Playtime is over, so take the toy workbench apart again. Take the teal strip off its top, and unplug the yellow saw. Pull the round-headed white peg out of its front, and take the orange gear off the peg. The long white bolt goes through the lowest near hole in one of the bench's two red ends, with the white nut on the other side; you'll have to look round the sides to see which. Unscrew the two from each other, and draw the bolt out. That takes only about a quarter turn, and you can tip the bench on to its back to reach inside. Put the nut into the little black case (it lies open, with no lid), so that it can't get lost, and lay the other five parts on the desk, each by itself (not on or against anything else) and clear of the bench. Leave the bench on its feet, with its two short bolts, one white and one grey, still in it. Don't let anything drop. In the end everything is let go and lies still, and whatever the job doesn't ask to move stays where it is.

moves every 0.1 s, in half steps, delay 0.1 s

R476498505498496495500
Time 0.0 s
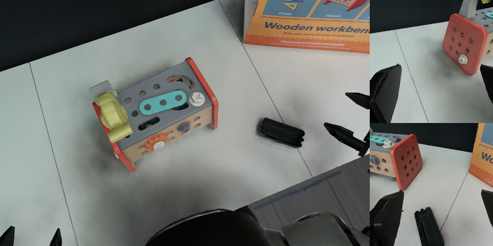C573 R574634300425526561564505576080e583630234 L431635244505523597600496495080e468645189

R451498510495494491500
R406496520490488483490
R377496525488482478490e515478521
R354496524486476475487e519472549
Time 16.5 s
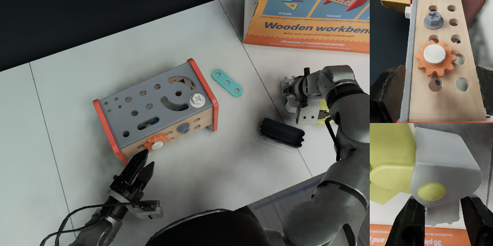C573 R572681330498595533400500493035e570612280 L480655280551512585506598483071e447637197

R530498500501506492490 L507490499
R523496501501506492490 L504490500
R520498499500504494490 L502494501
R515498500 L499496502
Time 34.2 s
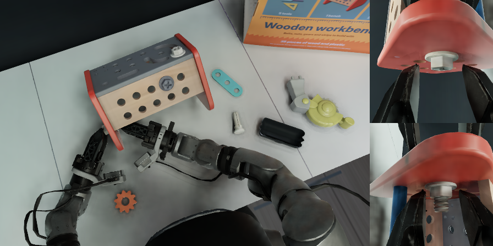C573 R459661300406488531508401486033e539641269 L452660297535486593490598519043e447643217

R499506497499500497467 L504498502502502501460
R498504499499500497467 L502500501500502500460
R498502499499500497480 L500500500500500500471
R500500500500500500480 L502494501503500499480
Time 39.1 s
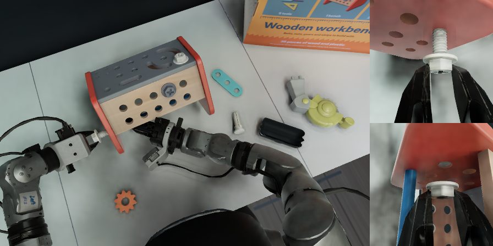C573 R464663302405505531495400503021e547640270 L446662293553564555539539416020e439633224

R527490518 L484484461553504524490
R530490517497504503490 L505486440525502512490
R526500506497504501490 L519484437507502503490
R522508494499504497490 L522480446
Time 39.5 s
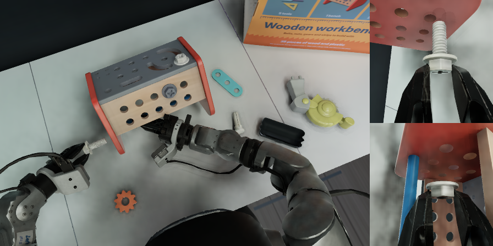C573 R470664304405507531494400505021e551640271 L443661285544552573528569434020e439633210

R518518483500504494490 L512482470504498495490
R518520482504502491490 L505490487
R515522480505502489490 L501496498
R513522479502502490490 L498504495
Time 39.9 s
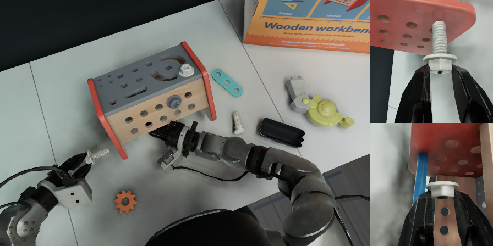C573 R473667301406512532490401506021e554640268 L445658280545550574527571435020e439631203

R511522479499502491490 L499504493
R509522478499500491490 L499506493
R509518478499498493490 L500504496
R507514477499498493490
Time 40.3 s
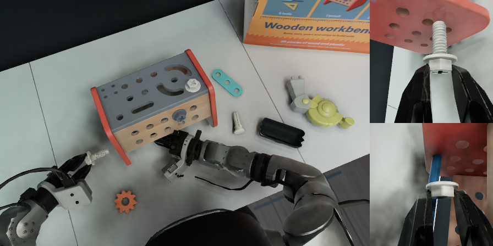C573 R476674296408520533481402507021e557642265 L445658279545550574529571435020e439631203

R517508470498500495490
R523504464500500496490
R536496459
R543490457
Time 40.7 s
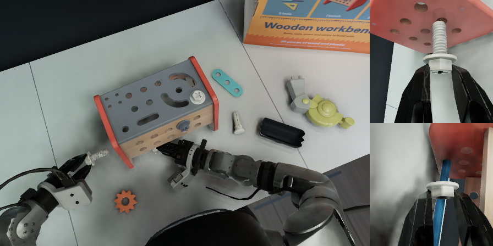C573 R481678290409526532476404510021e561642262 L445659279545550574529570435020e440631203

R543486459
R542492457
R522492472
R510496487
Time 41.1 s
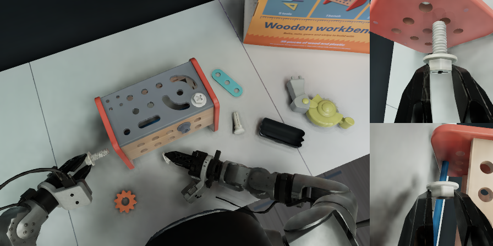C573 R488676284409525533476403509021e568640257 L445659279545550574529570435020e440631203

R500498494
R502502494
R502502496
R502502494
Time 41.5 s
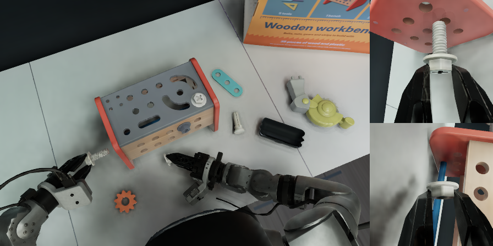C573 R489676283409524533477403508021e569640257 L445659279545550574529570435020e440631203

R502502496
hold
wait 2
R524490504495500485490 L491514490480484496490
R547476506492502473490 L484530481459466490490
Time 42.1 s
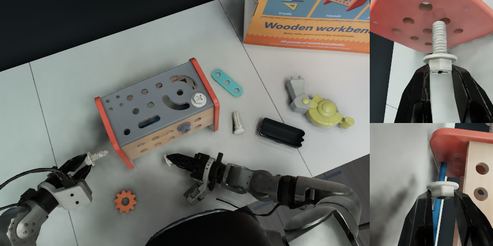C573 R490676283409526532476403508021e571638257 L445659279544551574530569435020e439631202

R586452516486504451490 L474548468431444483490
R608434522478506437490 L469556464418430479490
R629436529476506426490 L473572465427438483490
R629444529473506424490 L482586469443454487490
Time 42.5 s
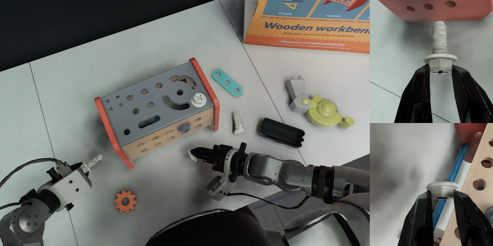C573 R508670286424558530444419515021e581623259 L440666275528573562557539428020e439628200

R635468536473506424490 L489582478468476493490
R639484540473506424490 L493572486484488498490
R644494548475508425490 L492544493493496501490
R651500553475508423490 L494518500
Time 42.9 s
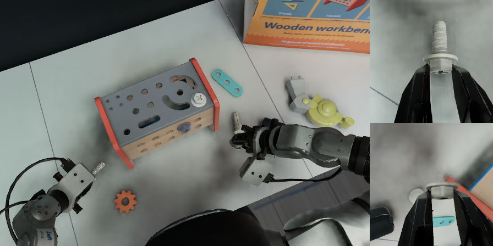C573 R532665291462591520413458526021e585601263 L439679272524582551571521433020e439630203

R646508551481508436490 L495504502
R641514547484508448490 L496502500
R614518534491506468490 L497500501
R584516532498504484490
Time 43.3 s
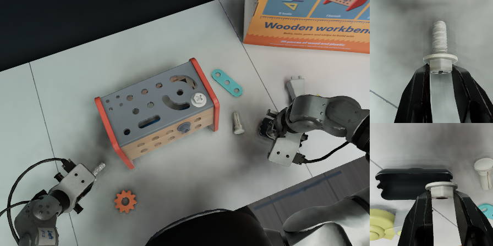C573 R555667297497600508405494531021e584600265 L439680272524583551571521433020e439631204

R549506522502504494490
R525500517
R512494513
R507492514
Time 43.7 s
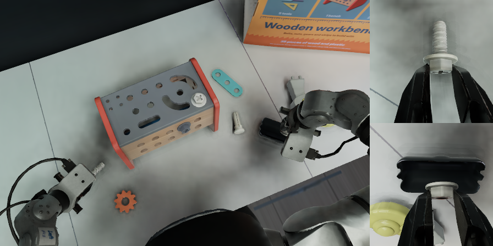C573 R562670299501600506405499531021e584601265 L439680272523583551570522432020e439631204

R507492514
R507492514
R505492513
R501494509
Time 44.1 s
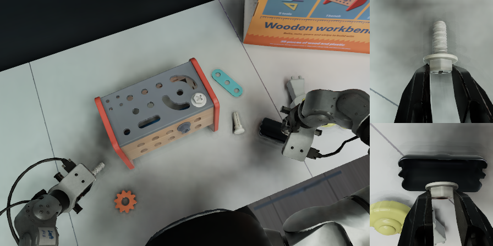C573 R563670300501600506405499531021e584601265 L439680272523583551570522432020e439631204

R500496506
R500498504
hold
hold
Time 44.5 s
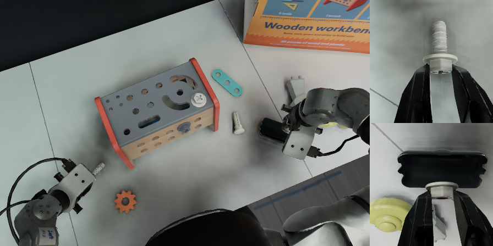C573 R563669301501600508405499532021e584601266 L439680272523583551570522432021e439631204

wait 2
R497522501 L500500500500500500518
R496546505500502500490 L500500500500500500518
R498558504 L500500500500500500516
R504556500
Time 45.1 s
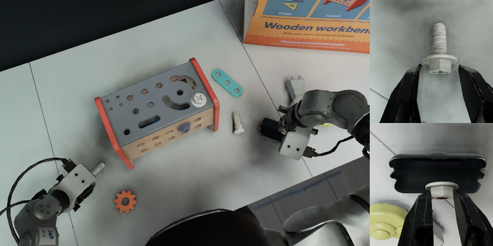C573 R562673301500600508405497532021e584604266 L439680272523583551570522432036e439631204

R507534499 L500470500
R505518498 L500442500
R503506497 L498404499
R502504496 L499384497
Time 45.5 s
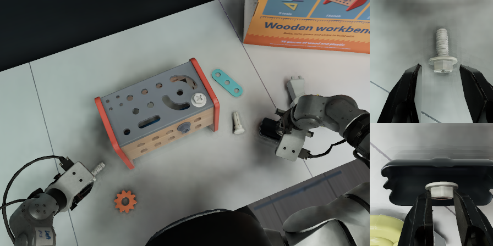C573 R563678302501600508406498533021e583609267 L439674272523583551569523432038e438628203

R500504496 L499396497
R502504496 L501418498
R501504498 L500456500
L497478501
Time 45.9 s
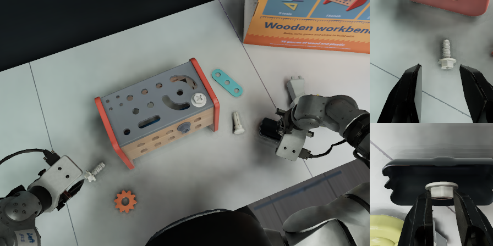C573 R563679302502600508406499533021e583609267 L439658272523583551569523431038e435622203

L496494500
L494496500
L494498498
L494498498
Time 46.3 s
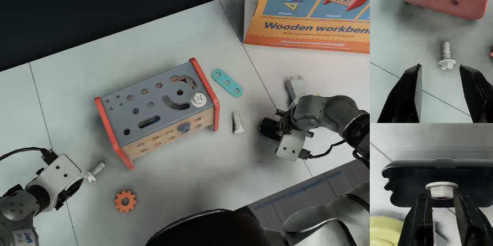C573 R563679302502600508406499533021e583609267 L439656272524583551569522432038e435621203

L496500498
hold
hold
R500500500500500500516
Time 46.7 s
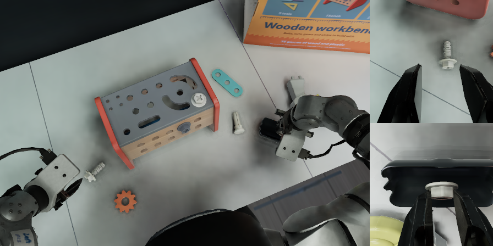C573 R563679302502600508406499533021e583609267 L439656272523583551570522432038e434621203

R501498498500500500516
R500498500500502500514
hold
R501470498
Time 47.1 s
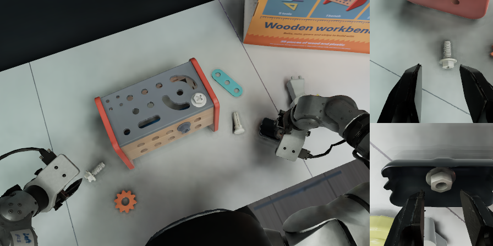C573 R563679302502600508406499533036e583608267 L439656272523583551570522432038e434621203

R501442498
R494404498
R488386497
R486398497
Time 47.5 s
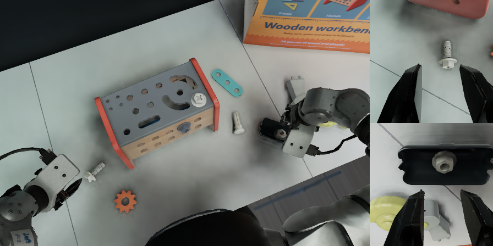C573 R565670302504599509406501534036e584602266 L439656272523583551570522432038e434621203

R484422496498498506500
R487458495498500506500
R490478498
R492494499
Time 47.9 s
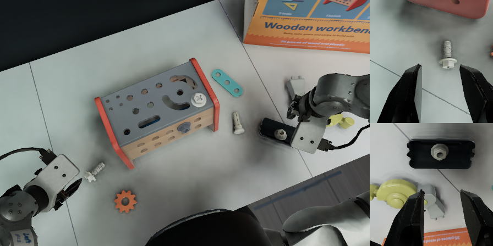C573 R563656302503600508405500533036e583592264 L439656272523583551570522432038e434621203

R496498500
R496498500
hold
hold
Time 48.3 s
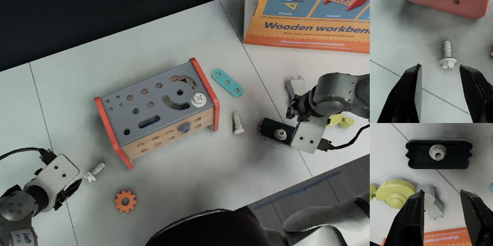C573 R563655301502600508405500533036e583592264 L439656272523583551570522432038e434621203

hold
hold
hold
hold
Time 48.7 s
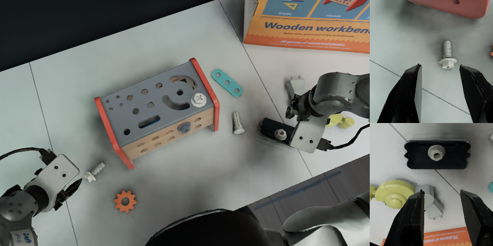C573 R563655301502600508406499533036e583592264 L439656272523583551570522432038e434621203

hold
hold
hold
hold
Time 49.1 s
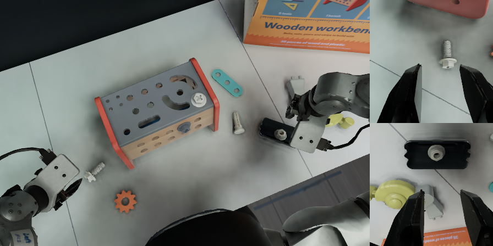C573 R563655302502600508406499533036e583592264 L439656272523583551570522432038e434621203

hold
hold
hold
hold
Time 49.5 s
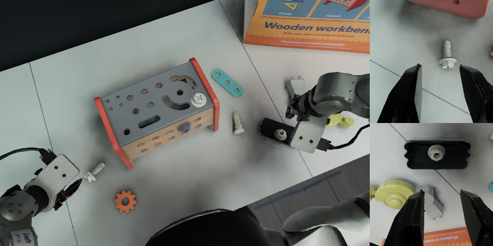C573 R563655301502600508406499533036e583592264 L439656272523583551570522432038e434621203

hold
hold
hold
hold
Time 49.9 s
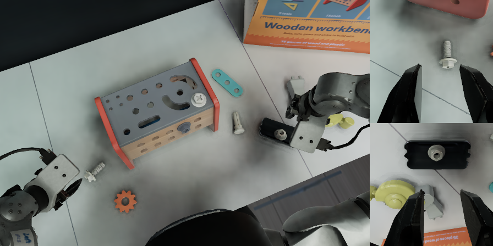C573 R563655301502600508406499533036e583592264 L439656272523583551570522432038e434621203

done
